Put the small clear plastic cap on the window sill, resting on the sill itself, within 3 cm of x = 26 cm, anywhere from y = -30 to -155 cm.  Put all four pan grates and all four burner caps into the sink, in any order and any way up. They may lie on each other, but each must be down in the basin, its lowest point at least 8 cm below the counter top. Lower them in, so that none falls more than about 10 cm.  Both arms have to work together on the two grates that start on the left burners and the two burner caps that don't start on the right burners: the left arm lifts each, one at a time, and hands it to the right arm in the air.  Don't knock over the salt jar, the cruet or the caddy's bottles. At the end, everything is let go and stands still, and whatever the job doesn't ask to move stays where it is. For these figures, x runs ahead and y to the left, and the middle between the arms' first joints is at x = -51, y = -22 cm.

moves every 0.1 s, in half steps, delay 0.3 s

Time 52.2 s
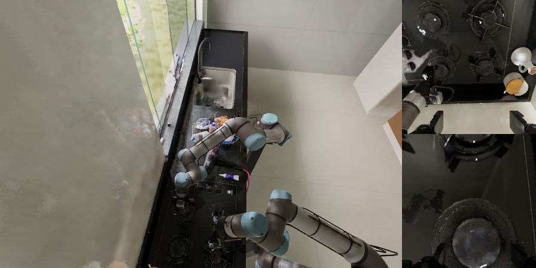C555 R465834337497598479401500515087 L500738290452587509482501402088

R501514497502500499460
R502508499502500499460
R500504500503500501460
hold
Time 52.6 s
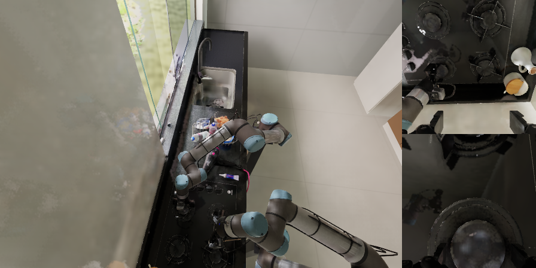C555 R465838337497598479401500515087 L500738290452587509482501402088

R500502500500500500460
R500502500500500500460
R502474499500500500460
R502446499500500500460
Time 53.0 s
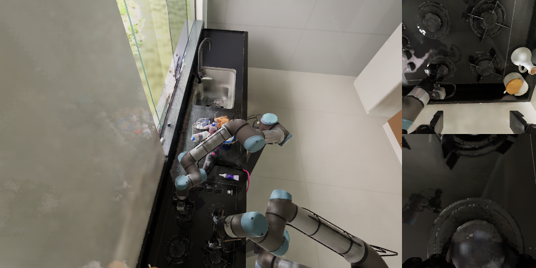C555 R465838337497598480401500515074 L500738290452587509482501402088

R503390501
R501340502500500500460
R520312531498500501460
R538302561496500501460
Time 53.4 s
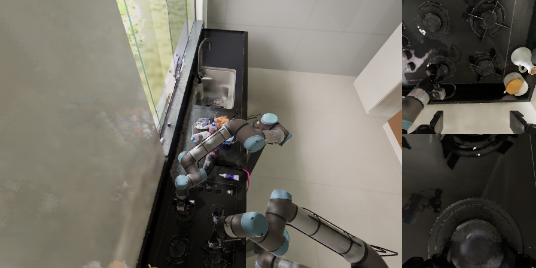C555 R465836337497598480401500515069 L500738290452587509482501402088

R500500500500500500460
R500500500500500500460
R492536484500500500460
R493524487500500500471
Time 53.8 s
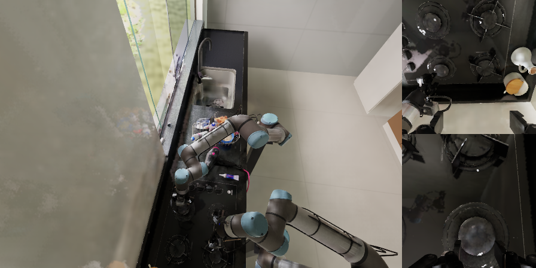C555 R466817339497598479401500515047 L500738290452587509482501402088

R497510492500500500483
R499504496500500500488
R499502498500500500494
hold
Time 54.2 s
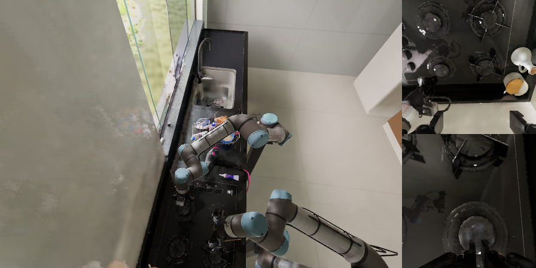C555 R466819338497598479401500515012 L500738290452587509482501402088

hold
hold
hold
R500508500500500500540
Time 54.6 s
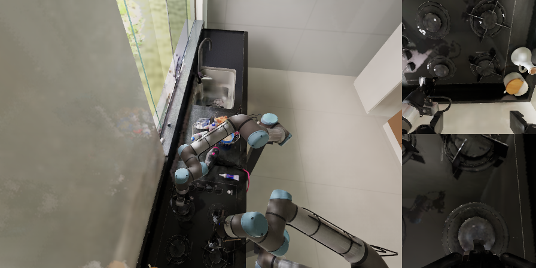C555 R466819338497598479401500515000 L500738290452587509482501402088

R500516500500500500540
R498524501500500500540
R498530501500500500540
R498534501500500500540
R498534501500500500540
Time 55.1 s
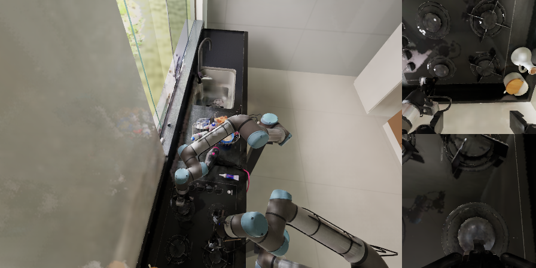C555 R466820338497598479401500515005 L500738290452587509482501402088

R498536501500500500540
R498538501500500500540
R498542501500500500540
R497546499500500500529
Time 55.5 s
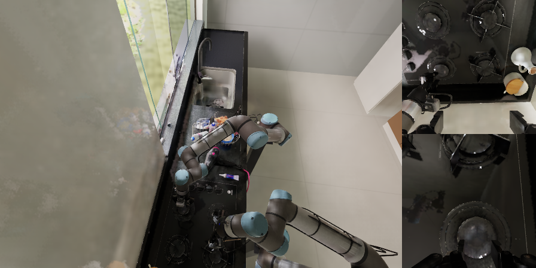C555 R466823338497598479401500515043 L500738290452587509482501402088

R499552496500500500515
R498556494500500500508
R499562492
R499566490
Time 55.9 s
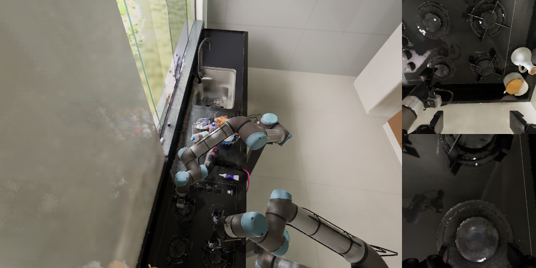C555 R465828338497598479401500515081 L500738290452587509482501402088

R499558490
R499548492
R501532496
R499520498
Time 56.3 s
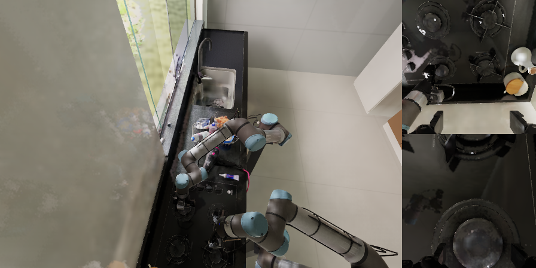C555 R465835337497598479401500515087 L500738290452587509482501402088

R500510500500500500460
R500504500500500500460
R500502500500500500460
R500500500
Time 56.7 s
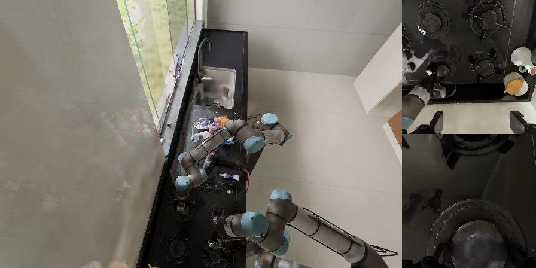C555 R465839336497598479401500515087 L500738290452587509482501402088

R502498499500500500460
R502498499500500500460
R502470499500500500460
R500442500
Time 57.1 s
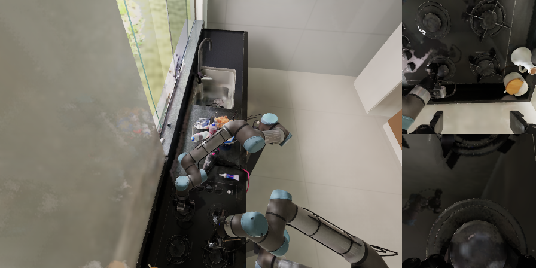C555 R465840336497598479401500515077 L500738290452587509482501402088

R503386501
R501332502
R520306531
R537294563
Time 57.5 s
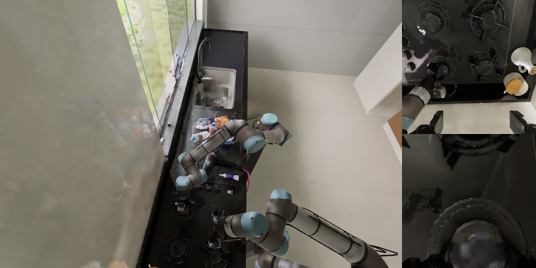C555 R465838336497598480401500515077 L500738290452587509482501402088

R566320608496498501490
R586348648494500500490
R605376675492500501490
R614396691490500501490
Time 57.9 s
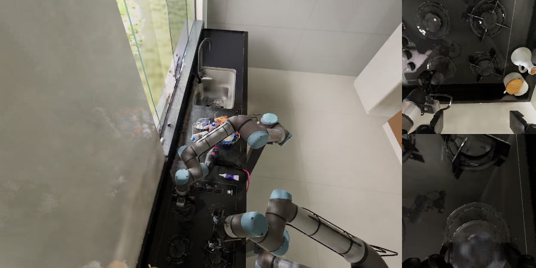C555 R467818339497598480401500515077 L500738290452587509482501402088

R621406699491500503490
R625412702491500503490
R625416702492500503490
R623418698492500503490
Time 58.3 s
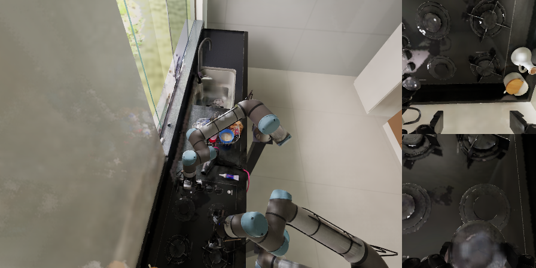C555 R478802358497597477401501515077 L500738290452587509482501402088

R609430676492500503490
R596438651494500502490
R567458606
R545472567
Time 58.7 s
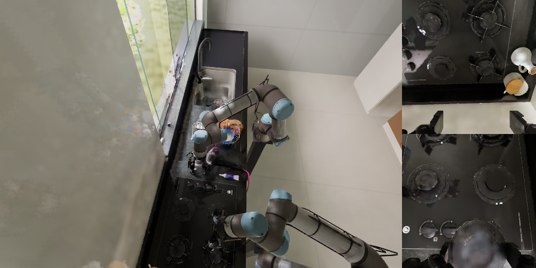C555 R491793379497597474401500515077 L500738290452587509482501402088

R523484536
R513490519
R505492509
R502494506
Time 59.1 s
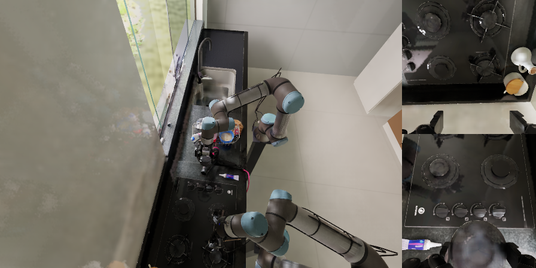C555 R502786397496596472401500515077 L500738290452587509482501402088

R501496502
hold
hold
hold
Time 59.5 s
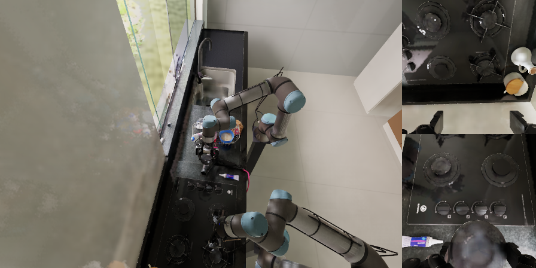C555 R503785398496596472401500515077 L500738290452587509482501402088

hold
R512492528
R523484558
R545470609
R562458652
R574452686
R584448706
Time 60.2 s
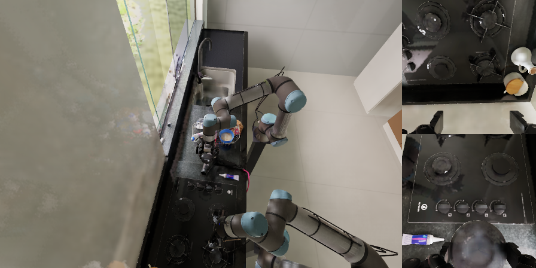C555 R504784401496596472401500515077 L500738290452587509482501402088

R584450719
R582454726
R575460730
R570466734
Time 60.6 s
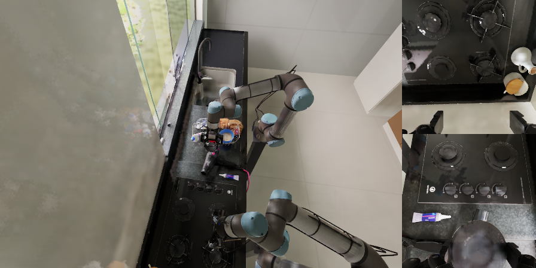C555 R511779419496596472401500515077 L500738290452587509482501402088

R563474737
R557480739
R548488742
R540492745
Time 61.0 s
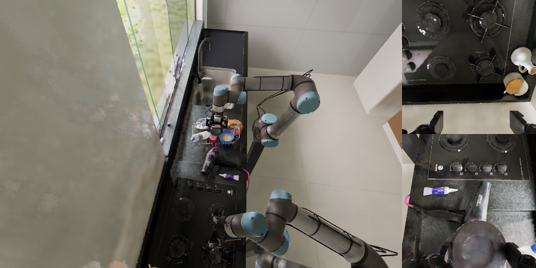C555 R521773450495596472401500515077 L500738290452587509482501402088

R534500747
R529504749
R526516747
R524524748
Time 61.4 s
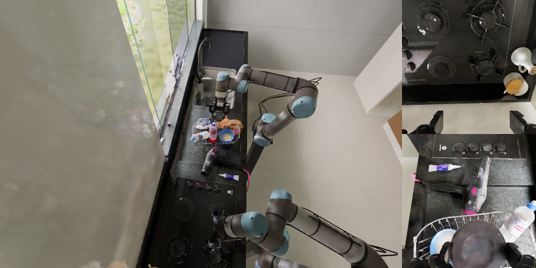C555 R526771479496596472401500515077 L500738290452587509482501402088

R524536748497500499490
R524546746
R525558744496500499490
R525566744
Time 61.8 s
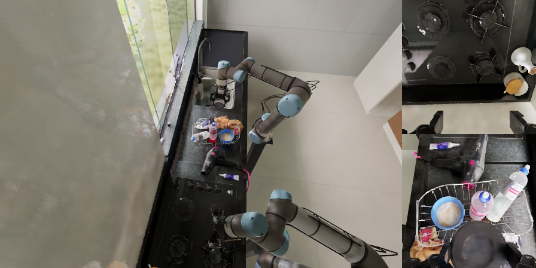C555 R529773509495596472401500515077 L500738290452587509482501402088

R524576740
R525584737496500501490
R524594735
R525600733494500502490
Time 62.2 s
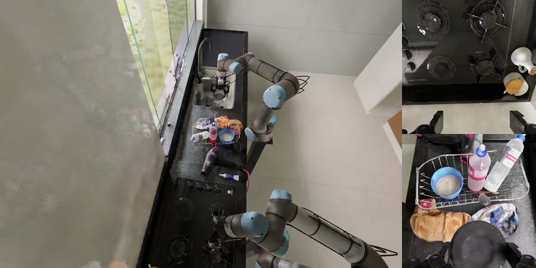C555 R531778534496595470401500515077 L500738290452587509482501402088

R525606731
R525612727494500500490
R525616725
R525618725494500500490
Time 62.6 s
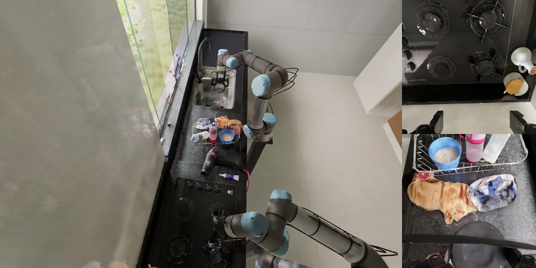C555 R534789566495595469401500515077 L500738290452587509482501402088

R523624721
R524628718
R522640711496500501490
R521650703496500501490
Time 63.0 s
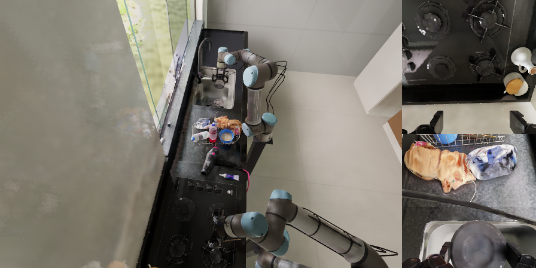C555 R537802593495594467401500515077 L500738290452587509482501402088

R518668687
R515682673496500499490
R512702648
R510716630
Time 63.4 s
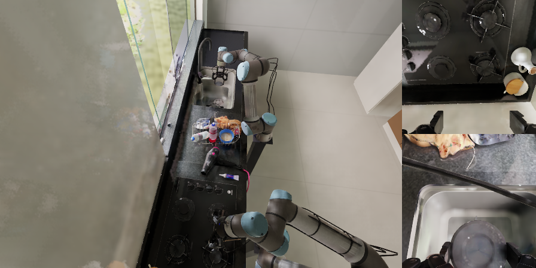C555 R539816615495594465401500515077 L500738290452587509482501402088

R506730602
R503740580
R499746562
R497750552
